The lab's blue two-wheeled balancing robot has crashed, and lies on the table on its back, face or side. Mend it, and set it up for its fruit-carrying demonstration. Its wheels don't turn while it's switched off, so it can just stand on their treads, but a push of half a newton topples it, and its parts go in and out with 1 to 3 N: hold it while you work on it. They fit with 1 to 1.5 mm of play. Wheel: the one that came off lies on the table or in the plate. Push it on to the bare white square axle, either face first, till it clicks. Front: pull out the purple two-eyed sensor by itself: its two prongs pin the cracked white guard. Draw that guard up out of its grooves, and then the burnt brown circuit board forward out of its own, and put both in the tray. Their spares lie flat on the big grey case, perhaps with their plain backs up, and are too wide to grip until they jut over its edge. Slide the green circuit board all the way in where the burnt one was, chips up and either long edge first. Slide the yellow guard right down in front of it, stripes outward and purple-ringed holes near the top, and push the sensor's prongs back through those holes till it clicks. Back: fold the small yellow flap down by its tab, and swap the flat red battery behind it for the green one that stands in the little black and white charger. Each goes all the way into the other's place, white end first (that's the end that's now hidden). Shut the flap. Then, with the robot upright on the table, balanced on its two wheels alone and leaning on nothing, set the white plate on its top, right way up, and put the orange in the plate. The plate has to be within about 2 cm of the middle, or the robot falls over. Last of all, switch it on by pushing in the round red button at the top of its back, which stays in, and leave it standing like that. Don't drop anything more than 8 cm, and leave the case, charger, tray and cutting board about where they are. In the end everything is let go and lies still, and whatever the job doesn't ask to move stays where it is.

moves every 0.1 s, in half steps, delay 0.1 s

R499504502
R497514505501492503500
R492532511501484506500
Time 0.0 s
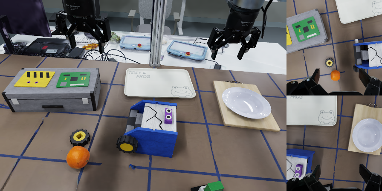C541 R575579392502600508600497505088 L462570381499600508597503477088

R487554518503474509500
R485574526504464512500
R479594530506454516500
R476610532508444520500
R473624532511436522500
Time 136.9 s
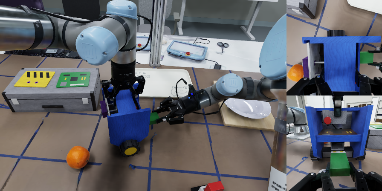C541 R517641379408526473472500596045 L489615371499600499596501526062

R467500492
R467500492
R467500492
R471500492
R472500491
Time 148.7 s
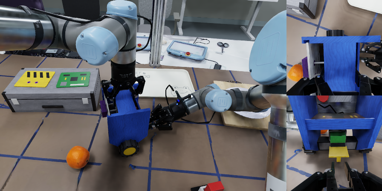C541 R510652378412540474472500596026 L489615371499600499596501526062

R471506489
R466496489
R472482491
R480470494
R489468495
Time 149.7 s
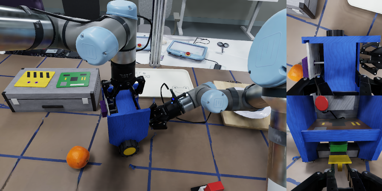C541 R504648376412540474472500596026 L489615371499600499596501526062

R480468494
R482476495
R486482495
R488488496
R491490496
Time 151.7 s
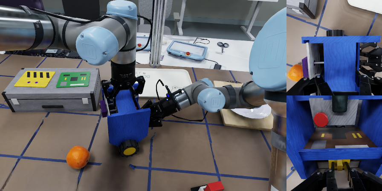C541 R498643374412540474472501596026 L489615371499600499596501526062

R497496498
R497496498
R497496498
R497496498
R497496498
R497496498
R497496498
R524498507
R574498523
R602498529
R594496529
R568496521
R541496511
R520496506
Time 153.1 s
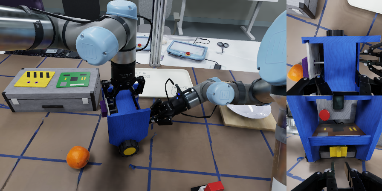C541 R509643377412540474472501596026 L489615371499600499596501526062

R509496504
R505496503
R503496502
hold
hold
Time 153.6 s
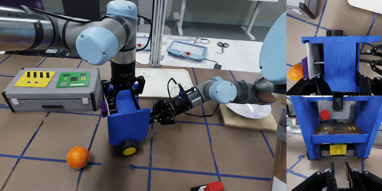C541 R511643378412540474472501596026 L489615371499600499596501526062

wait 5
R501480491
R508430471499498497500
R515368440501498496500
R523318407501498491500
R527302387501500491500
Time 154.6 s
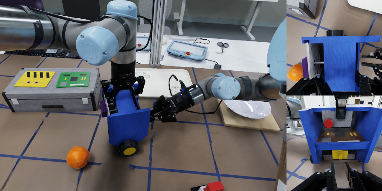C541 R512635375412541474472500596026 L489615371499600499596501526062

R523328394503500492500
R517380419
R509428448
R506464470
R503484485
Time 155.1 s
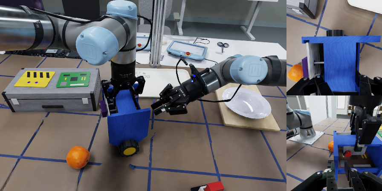C541 R515612362414544474471500596026 L489615371499600499596501526062

R503494492
R502498497
hold
hold
hold
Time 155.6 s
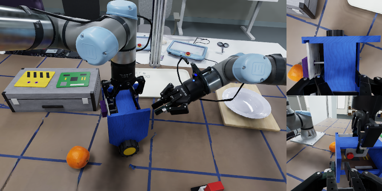C541 R515611361414544474472500596026 L489615371499600499596501526062

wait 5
R487508498
R458524490
R430536481
R422540475
R437530478
R458520483
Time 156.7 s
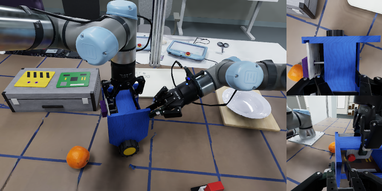C541 R508615359414544475472500596026 L489615371499600499596501526062

R476510488
R487506494
R493502495
R497500498
hold
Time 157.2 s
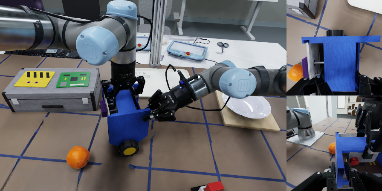C541 R505616358414544475472500596026 L489615371499600499596501526062

hold
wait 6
R500500500498500499474
R500500500498500499474
R500500500498500499474
hold
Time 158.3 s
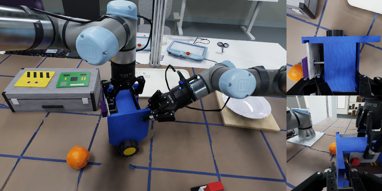C541 R505616357414544474472501596013 L489615371499600499596501526062

R500500500500500500486
R500500500500500500486
R500500500500500500486
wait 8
L501502498500500500519
L501502498500500500519
L501502498500500500519
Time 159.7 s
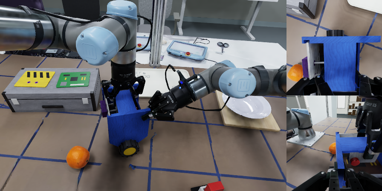C541 R505616357414544474472501596014 L489615371499600499596501526062

L501500498500500500519
L503498499500500500514
L502498501
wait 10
L500478500
L502434501
L500410500
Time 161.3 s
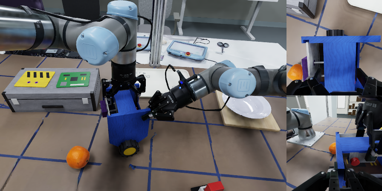C541 R505616357414544474472501596014 L489615371499600499596501526080

L500418500
L501440498
L501464498
L501480498
L500488500
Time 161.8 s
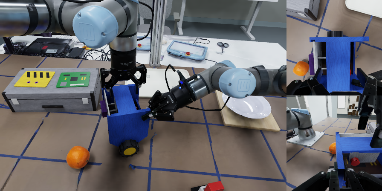C541 R505616357414544474472501596014 L489605371499600499596501526080

L500494500
L500496500
hold
hold
hold
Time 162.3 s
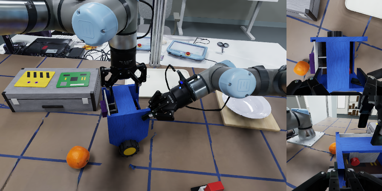C541 R505616357414544474472501596014 L489604371499600499596501526080

R497500501
hold
R496498499502500497490
R494498498
R494498498
R497498498
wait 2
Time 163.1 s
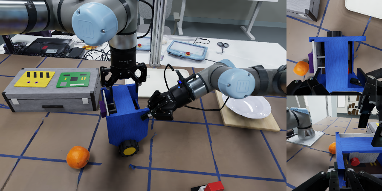C541 R504616358415546474472501596014 L489604371499600499596501526080

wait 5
L498500499
L493500495497504498500
L484500491495510497500
L473498483490516493500
L462496478488524489500
L453494470486530485500
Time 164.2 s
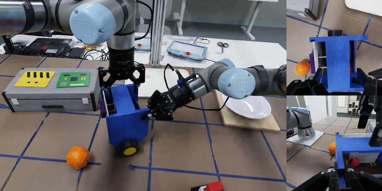C541 R504616357415546474472501596014 L488604370500600497597501523080

L447492463484534481500
L442492457484538477500
L440490453485542473500
L439488448487546466500
L441486444489548463500
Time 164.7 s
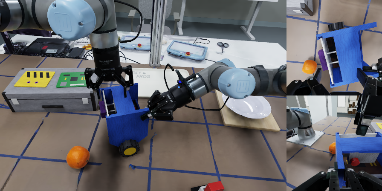C541 R504616357415546474472501596014 L480604365508599488600492505080

L443484441491548460500
L449482440495548455500
L455480442499546453500
L460478445504544452500
L465478449507542451500
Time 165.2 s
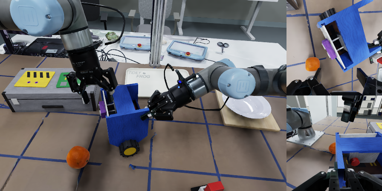C541 R504616357415546474472501596014 L471601355527594478593469479080

L471476453511538452500
L476476457515536454500
L482478463517532458500
L486478468517528461500
L489480473520524465500
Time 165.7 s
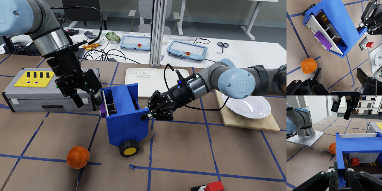C541 R504616357415546474472501596014 L467599349542588477579452462080

L492482480518518471500
L494486484514514476500
L495488489511510484500
L497492493508506489500
L499494497505504493500
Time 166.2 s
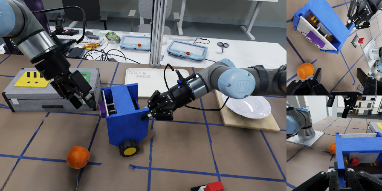C541 R504616357415546474472501596014 L466596346553582479567445451080

hold
hold
hold
L501500503502500497500
L501506506505504493500
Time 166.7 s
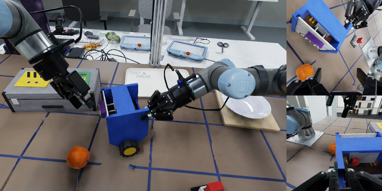C541 R504616357415546474472501596014 L466596345554581479565444449080

L503514509511506488500
L507524515516512480500
L510534521524516473500
L509542528532518464500
L510548534540520460500
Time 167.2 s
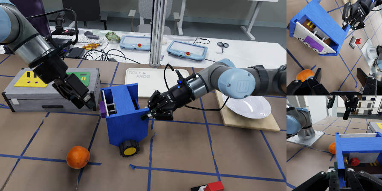C541 R504616357415546474472501596014 L466598347560578482558442443080

L509550540548522455500
L506550543556520454500
L504550547564518454500
L500548549570516456500
L496544548575512459500
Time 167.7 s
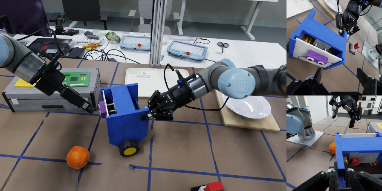C541 R504616357415546474472501596014 L468605353575566493538449423080

L491540548576508465500
L488536545575504469500
L485530543572500474500
L484526537565498480500
L483520532557496484500
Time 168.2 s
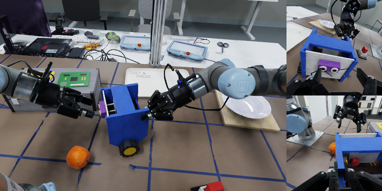C541 R504616357415546474472501596014 L466611360586549513527477407080

L485516526547496489500
L489512519535496492500
L492508511522498496500
L495504507512498496500
L498504503506498499500
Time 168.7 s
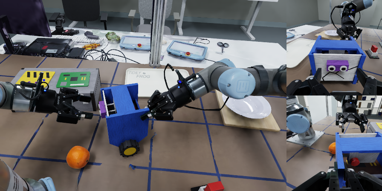C541 R504616357415546474472501596014 L464613364589540525528497404080

hold
hold
hold
hold
hold
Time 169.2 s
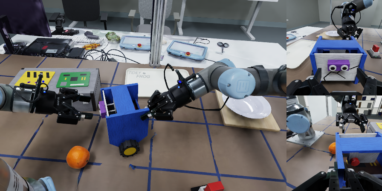C541 R504616357415546474472501596014 L464613364588539526529499404080

hold
L506502502
L517510507502500501500
L532520513504500501500
L546524518506500499500
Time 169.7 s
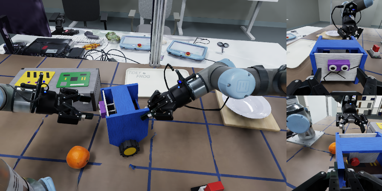C541 R504616357415546474472501596014 L465614364588539526529499404080

L555526516508500498500
L550520513506500499500
L537512506
L523506502
L512502501
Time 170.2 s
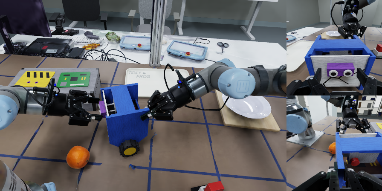C541 R504616357415546474472501596014 L471617367588538527529502404080

L507502500
hold
L503500499501500498460
L500500500501500498460
L500500500501500498460
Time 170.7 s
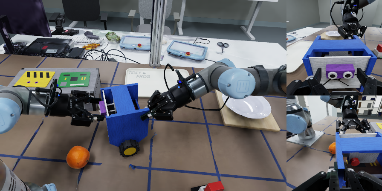C541 R504616357415546474472501596014 L473618367588538528529502404080

hold
L500500500500500500460
L500500500500500500460
L500500500500500500460
L500500500500500500460
